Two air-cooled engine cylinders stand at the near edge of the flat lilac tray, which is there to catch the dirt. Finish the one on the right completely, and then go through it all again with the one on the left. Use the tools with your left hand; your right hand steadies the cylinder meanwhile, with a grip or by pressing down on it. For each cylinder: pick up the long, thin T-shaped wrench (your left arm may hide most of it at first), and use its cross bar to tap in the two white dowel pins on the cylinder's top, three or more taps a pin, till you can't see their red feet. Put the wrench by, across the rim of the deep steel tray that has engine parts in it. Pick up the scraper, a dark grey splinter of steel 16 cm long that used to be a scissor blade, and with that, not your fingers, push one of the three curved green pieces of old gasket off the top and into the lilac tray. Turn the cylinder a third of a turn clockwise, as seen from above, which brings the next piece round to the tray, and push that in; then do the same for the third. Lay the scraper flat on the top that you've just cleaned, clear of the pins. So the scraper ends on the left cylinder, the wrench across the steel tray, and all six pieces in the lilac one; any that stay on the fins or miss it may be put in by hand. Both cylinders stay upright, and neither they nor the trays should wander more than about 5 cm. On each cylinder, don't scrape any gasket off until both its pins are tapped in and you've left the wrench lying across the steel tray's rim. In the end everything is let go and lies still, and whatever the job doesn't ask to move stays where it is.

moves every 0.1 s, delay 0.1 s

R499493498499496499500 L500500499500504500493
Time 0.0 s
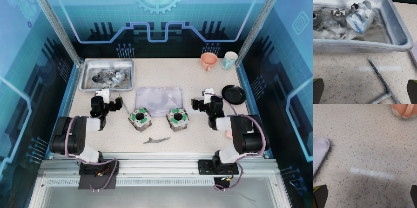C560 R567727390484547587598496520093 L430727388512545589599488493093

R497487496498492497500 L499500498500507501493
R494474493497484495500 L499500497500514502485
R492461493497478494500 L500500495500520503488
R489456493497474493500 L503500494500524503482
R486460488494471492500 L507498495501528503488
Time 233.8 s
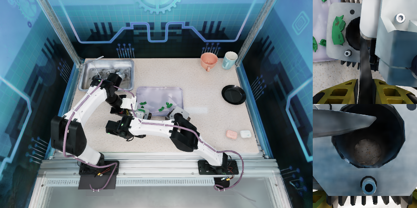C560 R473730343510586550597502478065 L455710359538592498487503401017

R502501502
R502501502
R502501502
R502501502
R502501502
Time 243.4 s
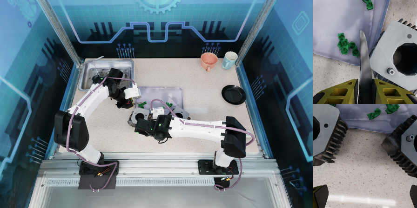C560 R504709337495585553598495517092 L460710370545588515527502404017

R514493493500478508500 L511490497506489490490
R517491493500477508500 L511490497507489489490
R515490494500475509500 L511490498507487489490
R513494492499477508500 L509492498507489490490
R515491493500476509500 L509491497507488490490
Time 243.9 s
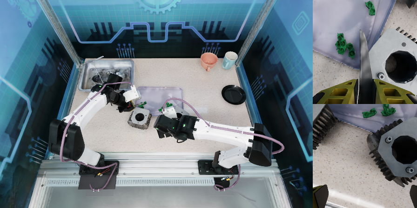C560 R520709337484585550593495537092 L462711365548585522541501409017

R515492492501473509500 L508491497508487490490
R513494492500476508500 L507492498508488492490
R514492493501475508500 L507492497508488492490
R514493493501474508500 L506493498509487492490
R518496493501474508500 L505495496508487492490
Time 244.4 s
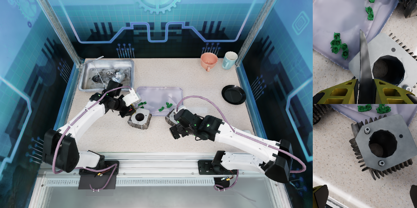C560 R533708338474585546584497554092 L464711360550581530553499415017

R518495496501476508500 L505495494508486492490
R518496499501477507500 L505494494509485492490
R521500500500478506500 L505495492509485492490
R508500494500480506500 L504493498509488493490
R506499496501480506500 L505494504509489493490
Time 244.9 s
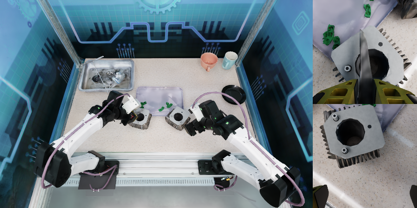C560 R550709343469585543580499560092 L465713352549579537563497423017

R507499500502482507500 L506496508509490493490
R519499507502486507500 L507499505509491493490
R507499503502486507500 L506496506509493494490
R503498503503485507500 L505492510509494494490
R502496506504485508500 L505490513509496495490
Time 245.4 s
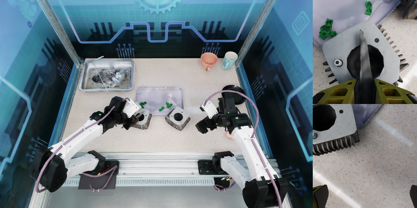C560 R560711345466586539576500565092 L466716350547578541569496428017

R508494510504488508500 L505492512509497495490
R505491511506488507500 L505493511508498496490
R497487510508488507500 L505494510508498496490
R495484510509489507500 L505495509507498496490
R494485509508490507500 L505495509507499496490
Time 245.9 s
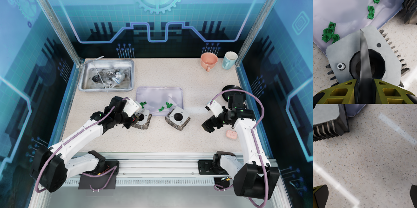C560 R569714348465587536574503567092 L467715351548576543570496429017

R494485510508491507500 L504495508507499497490
R492485509507492507500 L504496508507499497490
R492485508507492507500 L504495507506499497490
R492485509507493507500 L504492507506499497490
R493486509507493507500 L503491507505499497490
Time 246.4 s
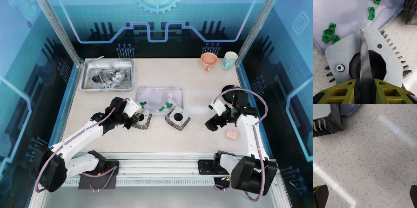C560 R573714350464586535573502569092 L467716352548575546571498429017

R490486508507494507500 L502493504504500498490
R488486507507494507500 L501495502
R485485506507494507500 L500498500
R485485506507494507500
R486485506507495507500
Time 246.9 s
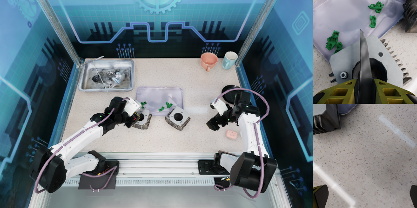C560 R574714350464586535572502569092 L468715353549572548571499430017

R486485506507495507500
R487487505506496507500
R489489503505496506500
R492492502504497504500
R495494501503498502500
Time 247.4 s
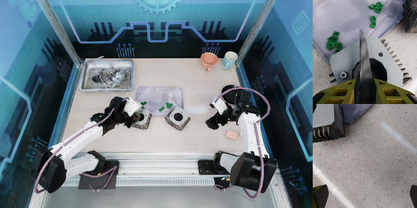C560 R571711352457582537569503572092 L468714353549572549571499430017

R497497501
hold
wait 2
L502502501
L505503502
L509505505
